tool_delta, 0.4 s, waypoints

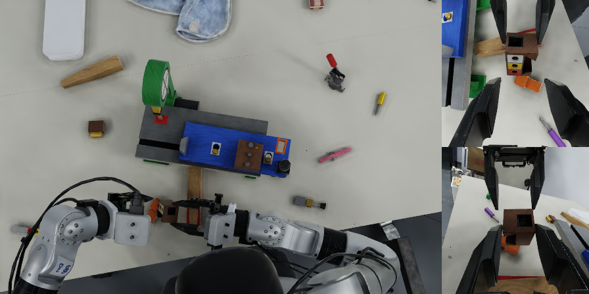R -79 836 93, -99 8 15, 12 -31 94, 32. L -136 831 95, 60 78 20, -12 33 -94, 45. Camera 926, 0 97 26, 100 0 0

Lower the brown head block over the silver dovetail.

R502499500500501500468 L500498535500500501499
